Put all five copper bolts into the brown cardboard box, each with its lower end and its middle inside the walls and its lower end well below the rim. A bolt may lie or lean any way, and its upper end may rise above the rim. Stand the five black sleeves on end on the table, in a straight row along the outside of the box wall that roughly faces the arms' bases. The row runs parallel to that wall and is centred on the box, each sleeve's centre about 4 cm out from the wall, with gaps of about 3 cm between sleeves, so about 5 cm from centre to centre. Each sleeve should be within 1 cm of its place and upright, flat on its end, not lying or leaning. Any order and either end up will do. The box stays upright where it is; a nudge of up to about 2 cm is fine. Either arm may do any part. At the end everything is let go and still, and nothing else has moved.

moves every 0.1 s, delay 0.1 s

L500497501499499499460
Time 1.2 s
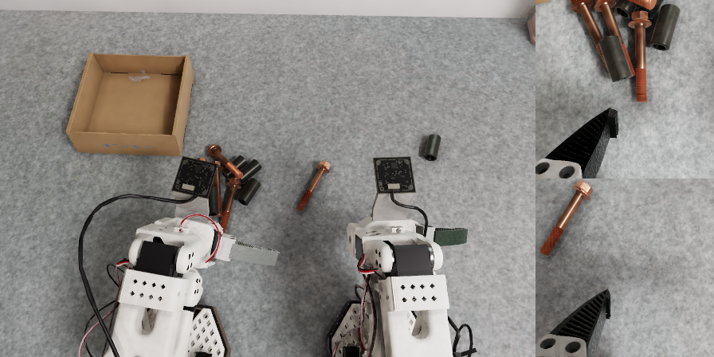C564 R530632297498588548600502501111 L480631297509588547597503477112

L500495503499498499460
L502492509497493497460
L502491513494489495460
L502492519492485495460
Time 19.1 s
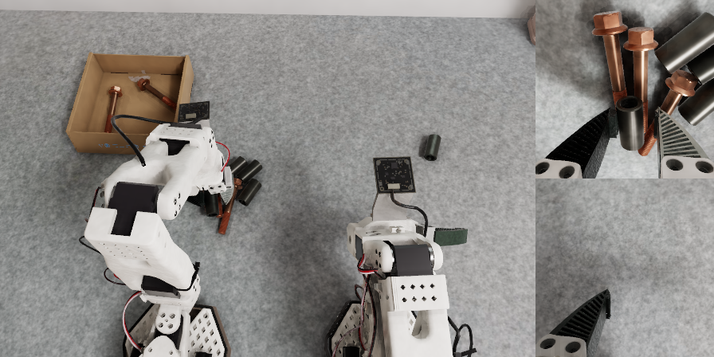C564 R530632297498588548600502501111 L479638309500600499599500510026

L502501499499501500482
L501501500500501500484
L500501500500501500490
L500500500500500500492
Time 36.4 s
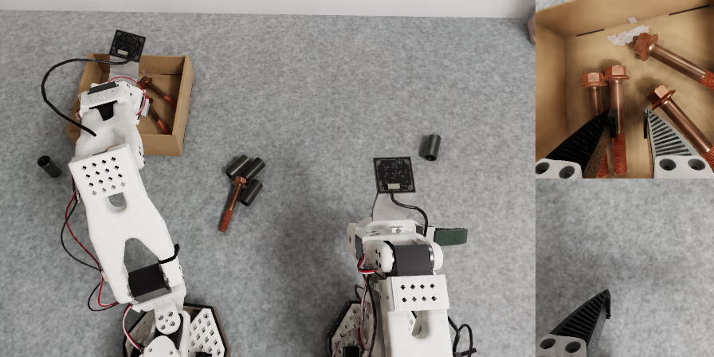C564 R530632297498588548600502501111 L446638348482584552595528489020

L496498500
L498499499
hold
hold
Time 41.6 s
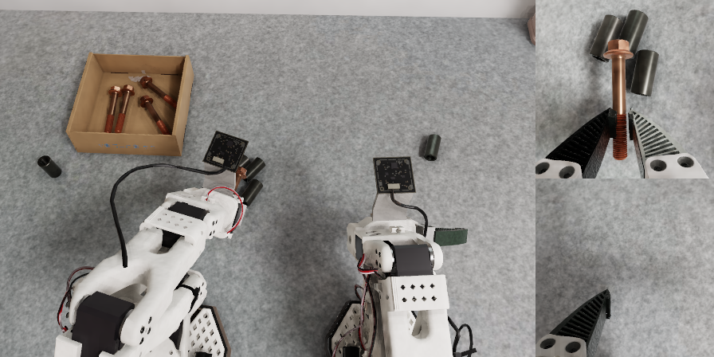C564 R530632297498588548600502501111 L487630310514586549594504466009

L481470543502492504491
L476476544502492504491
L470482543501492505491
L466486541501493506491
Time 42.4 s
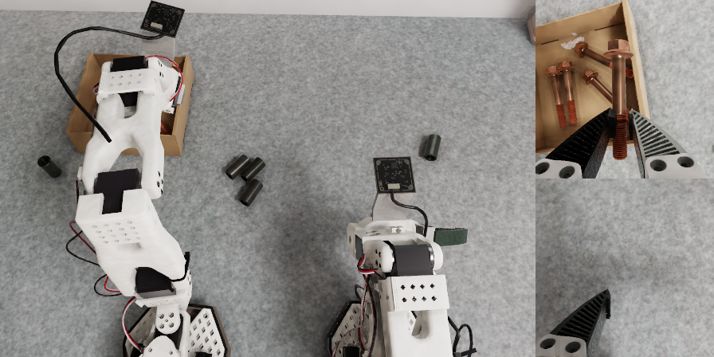C564 R530632297498588548600502501111 L461621342491587548596520481009

L467531511499498505491
L481536502501498503491
L491530497
L495523495
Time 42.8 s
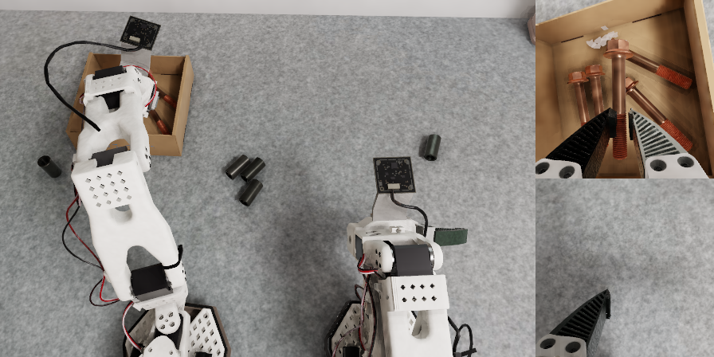C564 R530632297498588548600502501111 L453635344487588545595524481009

L496509498500498500514
L496502498500498500512
L496502498499499500509
L497502498
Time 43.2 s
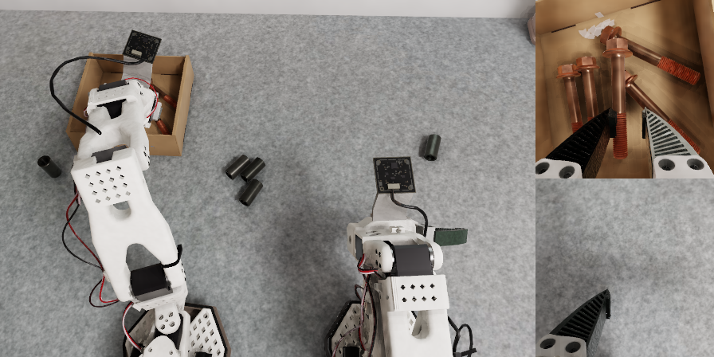C564 R530632297498588548600502501111 L452636344486587547595525482020

L497502498
L497502498
L497501498
L499501499
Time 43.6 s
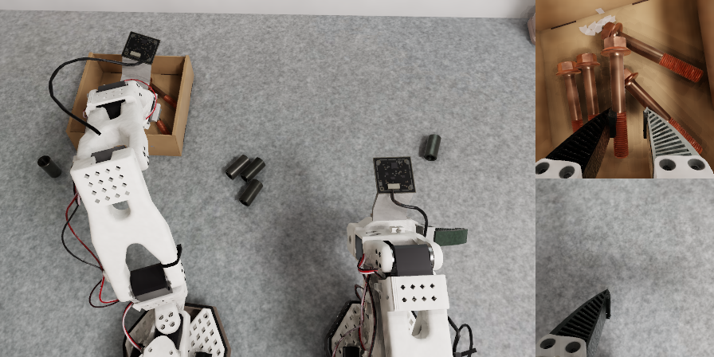C564 R530632297498588548600502501111 L451636344486587547595525483020

hold
hold
hold
L500489498
L501479496
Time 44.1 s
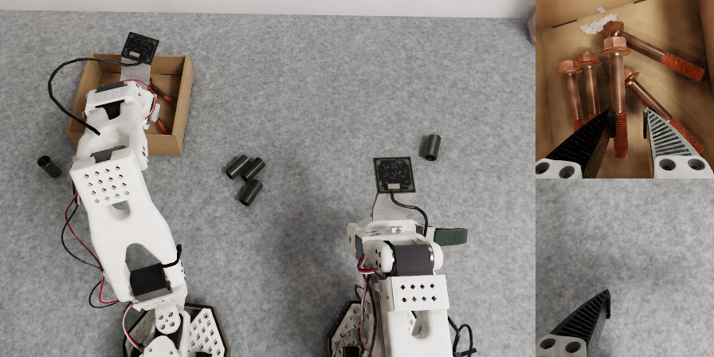C564 R530632297498588548600502501111 L451636343486588546595524482020

L511465495497502498508
L522458493493505497508
L537461495491510496505
L549470494488514496500
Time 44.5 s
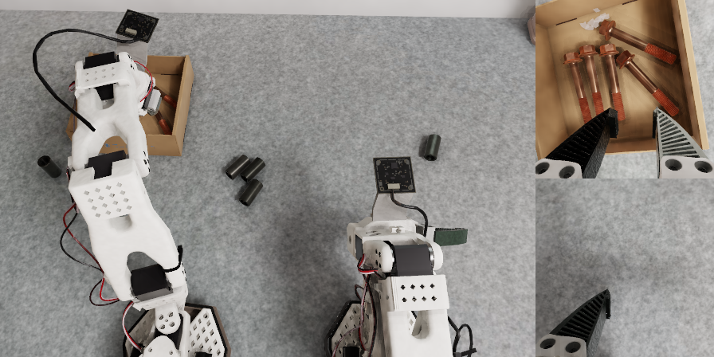C564 R530632297498588548600502501111 L457624340491592537595519475026

L554484489486516497500
L557495485484517498500
L556508479482518500500
L552515476484518501500
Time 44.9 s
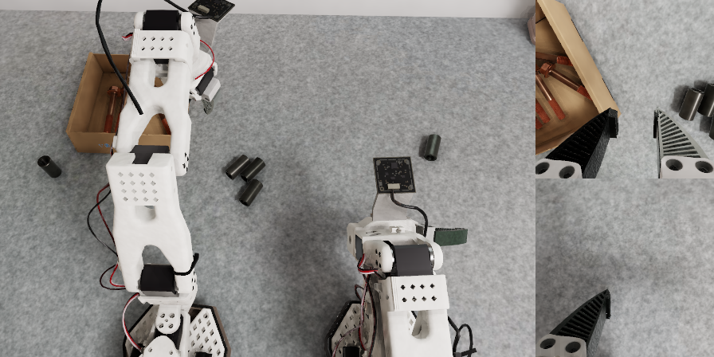C564 R530632297498588548600502501111 L482619333501599512584505446027

L540525476485514503500
L531531479488511503500
L517528487493506502500
L508520493498503501500
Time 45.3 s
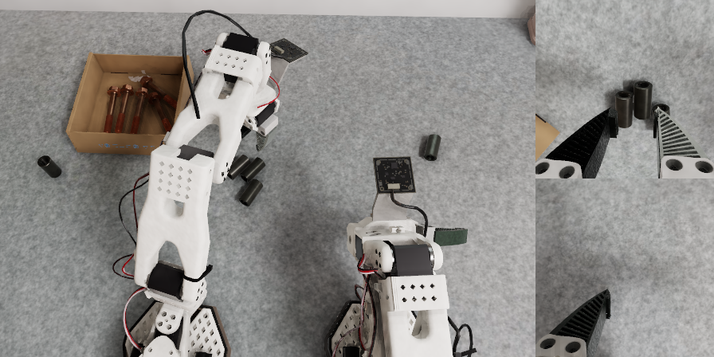C564 R530632297498588548600502501111 L495630324498600495573498432027

L503509497
L501502498
L502500500
L502500500
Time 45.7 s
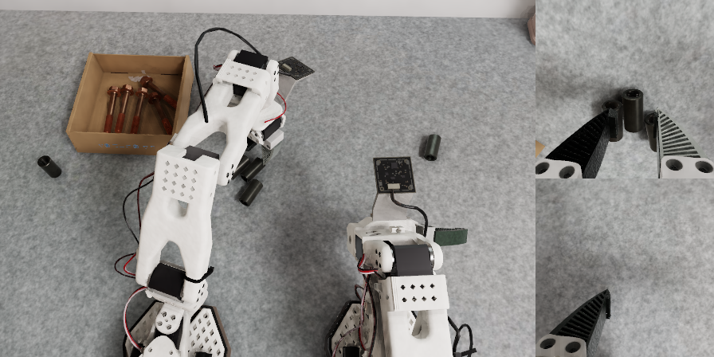C564 R530632297498588548600502501111 L495633324498600494573497432027

L502499500
L502499501
hold
hold
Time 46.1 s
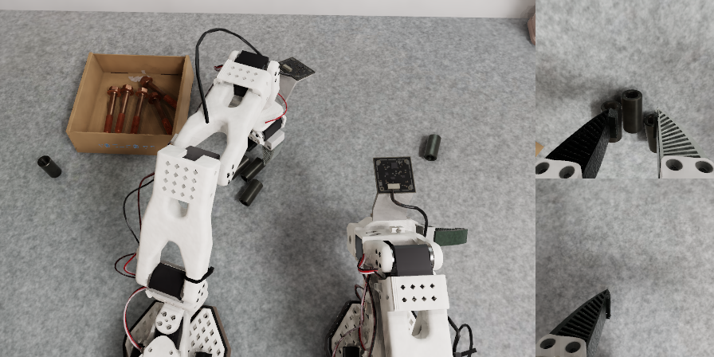C564 R530632297498588548600502501111 L495633323498600494574497432027

L501504500
L500508500
L500513500500502500500
L499520498
L499518498
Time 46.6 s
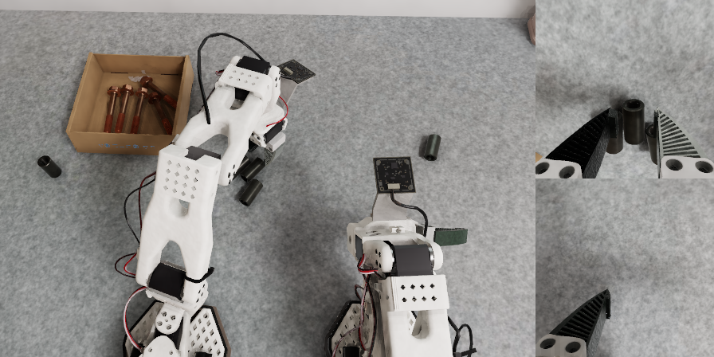C564 R530632297498588548600502501111 L496638324499600496574498432027

L500512499
L501507498499501500496
L502503497499502500500
L501501498500502500482
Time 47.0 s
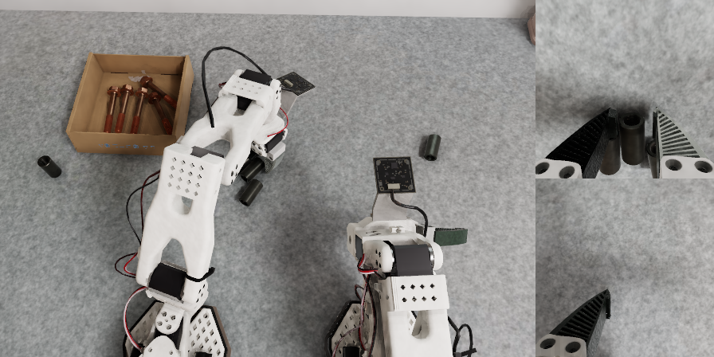C564 R530632297498588548600502501111 L496641323498600494573497432024

L500500500500501500484
L499500500500501500491
L499500500500500500492
L499500500500500500492
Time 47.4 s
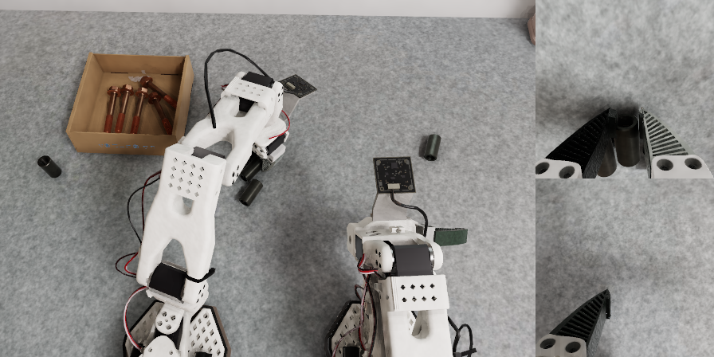C564 R530632297498588548600502501111 L496641323498600495573498431017

L500500500500501500492
L499490501500500500490
L498479501501499500490
L489465508512491496490
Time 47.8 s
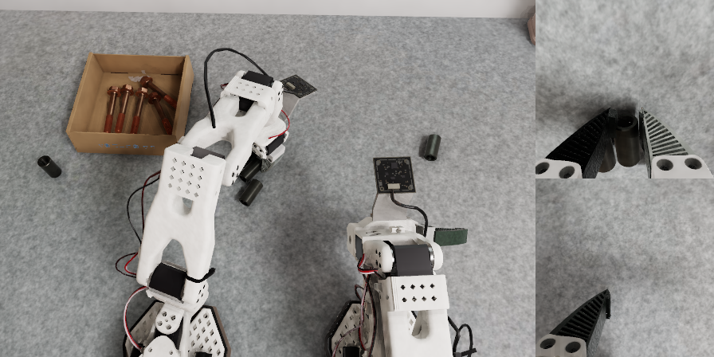C564 R530632297498588548600502501111 L496638322498600493572497431017

L479457514522483493490
L465463514526474492490
L458471513528471492490
L452478509529469493490
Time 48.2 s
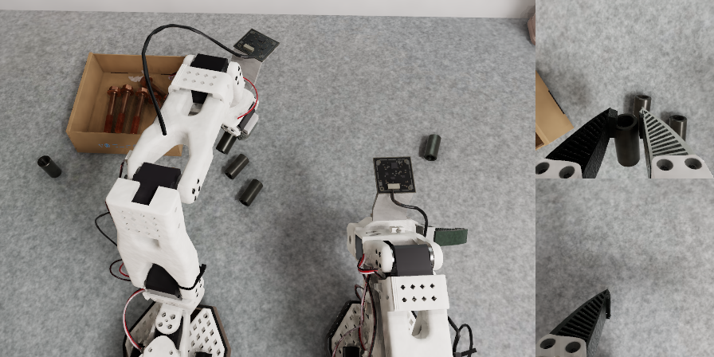C564 R530632297498588548600502501111 L484621329505594532590510458017

L450482507530469494490
L449488502529470496490
L448492498529470498490
L451498494528473500490
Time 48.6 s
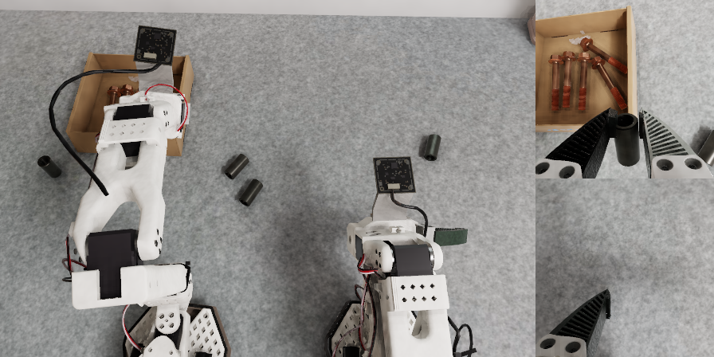C564 R530632297498588548600502501111 L462615332487570570599512506017

L453502491527475501490
L459506489523478501490
L463509488520481502490
L470515488517484502490
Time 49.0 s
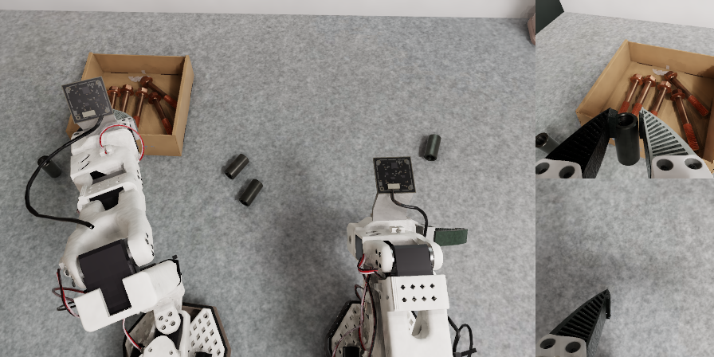C564 R530632297498588548600502501111 L444616329459538583591507541017

L473517488516486503490
L477522490512489502490
L480526492510490502490
L486523496507494502490
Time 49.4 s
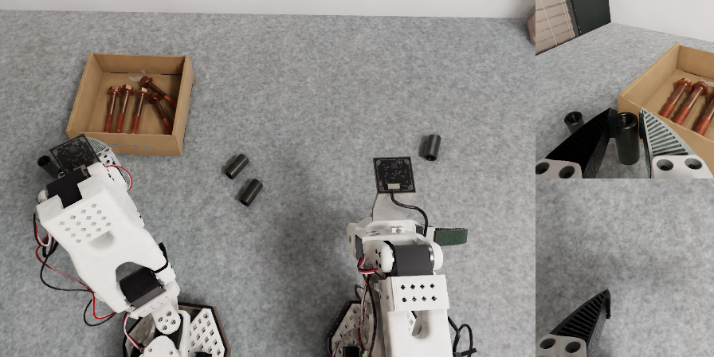C564 R530632297498588548600502501111 L435625324444522580582502557017

L492520499503497500490
L496508501
L497501500
L497498500
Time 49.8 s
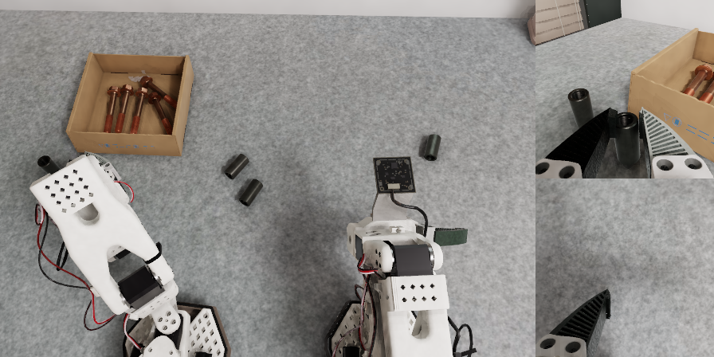C564 R530632297498588548600502501111 L433631324443521579581501558017

L497498500
L498498501
L498498500
hold
hold
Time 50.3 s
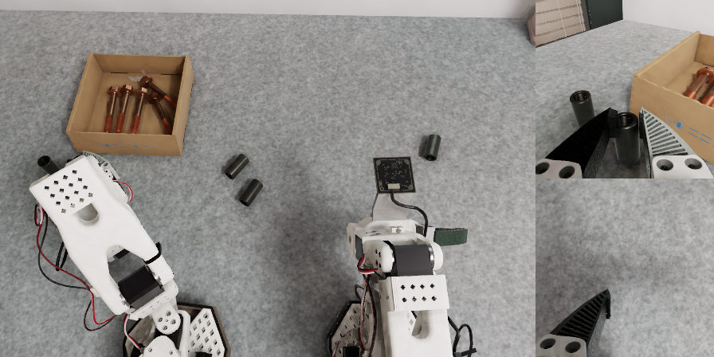C564 R530632297498588548600502501111 L433631324442520579581500559017

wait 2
L499503501
L498506500500500500490
L498505500499500500514
hold
